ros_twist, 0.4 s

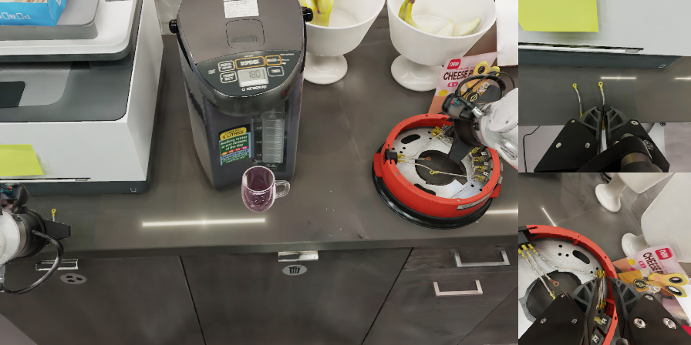R 648 -388 92, 65 8 -76, 66 -55 51, 10. L 483 364 42, 53 -7 -85, -2 -100 7, 1. Camera 17 12 869, 57 -3 -82, -6 -100 0

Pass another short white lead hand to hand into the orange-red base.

right_twist: {linear: {x: -0.037, y: 0.053, z: 0.042}, angular: {x: 0.26, y: 0.14, z: -0.16}}
right_gripper: {position: 0.009}
left_twist: {linear: {x: 0.001, y: -0.116, z: 0.048}, angular: {x: -0.20, y: -0.02, z: 0.03}}
left_gripper: {position: 0.000}
